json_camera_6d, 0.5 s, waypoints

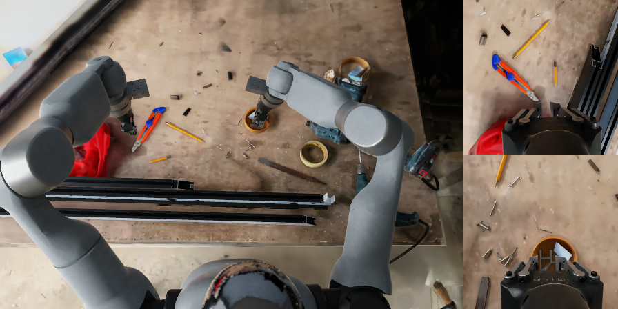R 82 -124 1317, -21 27 94, 24 -92 32, 30. L -297 -72 1151, 0 33 94, 29 90 -32, 17. Camera 1257, 1 -33 -94
{"right": {"position": [0.082, -0.124, 1.317], "rotation": [-0.948, -0.290, -0.130, 0.238, -0.919, 0.315], "gripper": 0.030}, "left": {"position": [-0.297, -0.072, 1.151], "rotation": [0.956, -0.276, 0.100, 0.293, 0.902, -0.316], "gripper": 0.017}}

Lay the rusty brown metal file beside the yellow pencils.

{"right": {"position": [0.193, -0.046, 1.302], "rotation": [-0.924, -0.345, -0.164, 0.291, -0.914, 0.283], "gripper": 0.029}, "left": {"position": [-0.297, -0.072, 1.151], "rotation": [0.956, -0.276, 0.099, 0.293, 0.902, -0.317], "gripper": 0.017}}
